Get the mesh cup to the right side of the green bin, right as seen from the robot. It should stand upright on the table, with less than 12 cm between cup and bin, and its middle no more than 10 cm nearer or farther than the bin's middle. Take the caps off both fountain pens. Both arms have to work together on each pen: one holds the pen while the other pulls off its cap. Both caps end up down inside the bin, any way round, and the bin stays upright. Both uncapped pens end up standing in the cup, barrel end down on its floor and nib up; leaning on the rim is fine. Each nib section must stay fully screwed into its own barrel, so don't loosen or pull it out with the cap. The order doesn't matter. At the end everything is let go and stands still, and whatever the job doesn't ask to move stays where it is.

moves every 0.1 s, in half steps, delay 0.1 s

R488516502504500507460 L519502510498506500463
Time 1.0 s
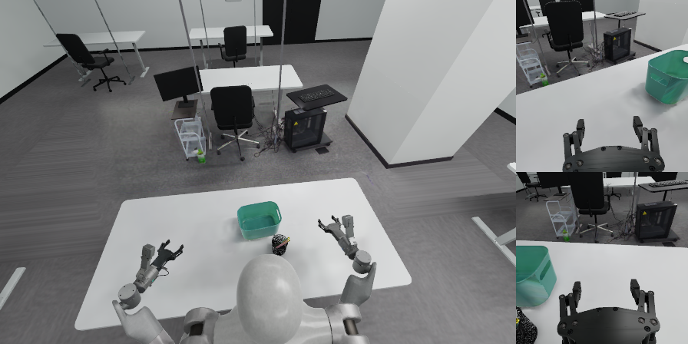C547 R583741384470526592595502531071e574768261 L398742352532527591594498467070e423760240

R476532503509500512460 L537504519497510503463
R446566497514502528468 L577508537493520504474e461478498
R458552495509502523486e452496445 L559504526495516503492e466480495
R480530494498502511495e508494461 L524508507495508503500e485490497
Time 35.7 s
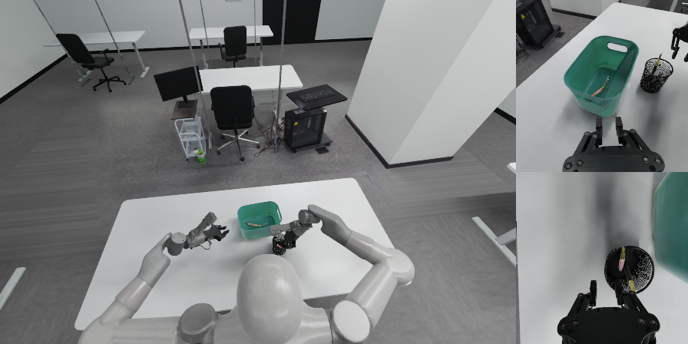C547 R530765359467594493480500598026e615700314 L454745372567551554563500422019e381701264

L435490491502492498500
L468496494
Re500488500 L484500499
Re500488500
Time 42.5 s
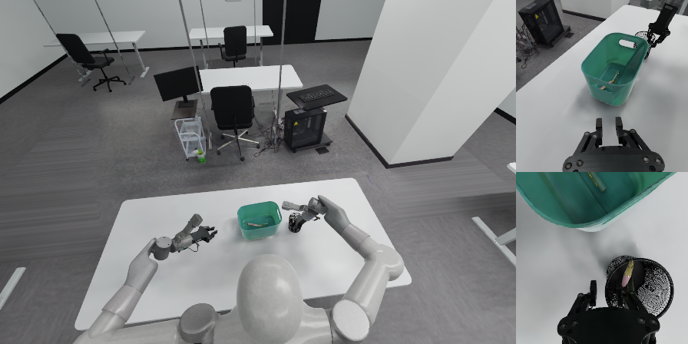C547 R547779394467594510532501595026e610704319 L443743370565550558566500425019e381696257

R508452498
R514430497
R518402500
R522388497
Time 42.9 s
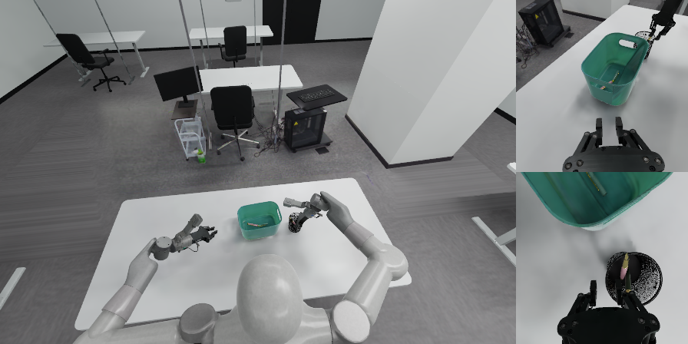C547 R549769393467594509532502595026e612699318 L443743370565550558566500425019e381696257

R516406501
R513434501
R506470499
R504490501
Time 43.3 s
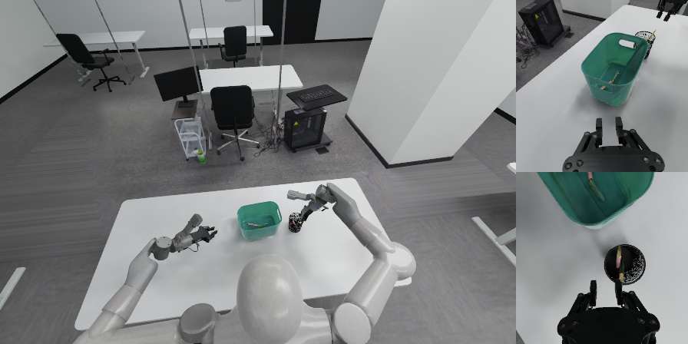C547 R552753392467594510532501595026e613692316 L443743370565550558566500425019e381696257

hold
hold
hold
hold
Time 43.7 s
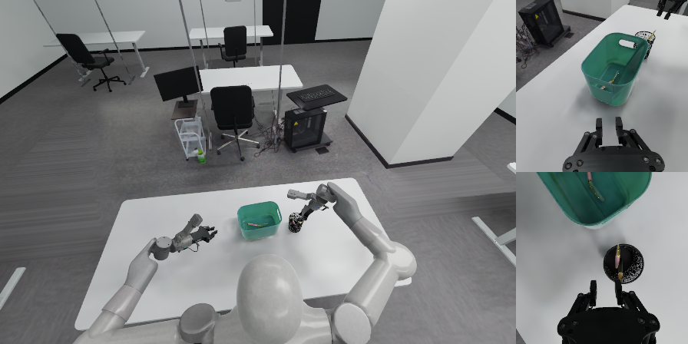C547 R552752392467594510532501595026e613692316 L443743370565550558566500425019e381696257

hold
hold
hold
hold
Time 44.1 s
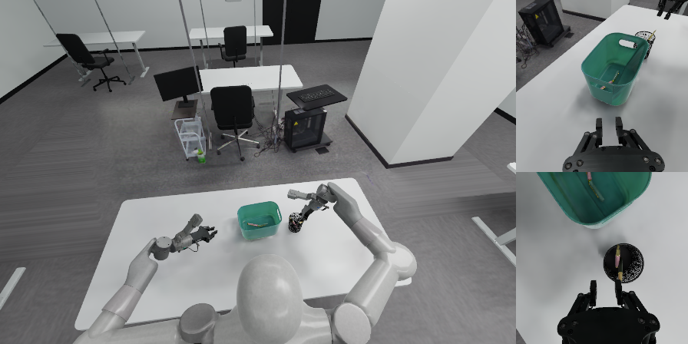C547 R552752392467594510532501595026e614692316 L443743370565550558566500425019e381696257

hold
hold
hold
hold
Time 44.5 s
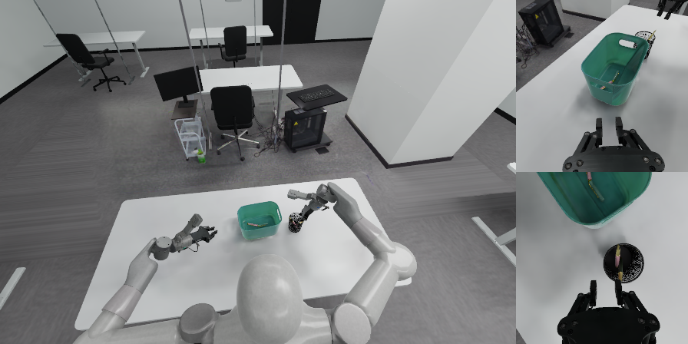C547 R552752392467594510532501595026e614692316 L443743370565550558566500425019e381696257

done
